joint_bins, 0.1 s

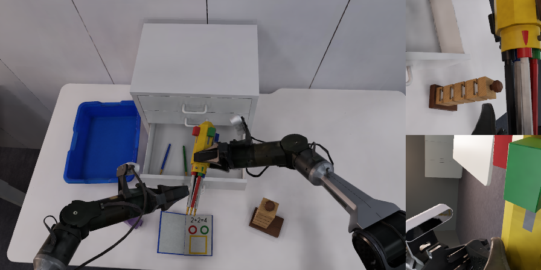R joints 26 99 -67 86 58 -31, 296 40 314, 1 97 -25, 10 -25 -96, 44. L joints -11 56 -33 -76 50 31, 209 97 325, 39 -83 -40, -21 -50 84, 67. Camera 1 7 1014, 46 4 -89, 2 -100 -4

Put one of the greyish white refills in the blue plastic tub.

128 128 128 128 128 128 0 129 129 129 126 128 131 68
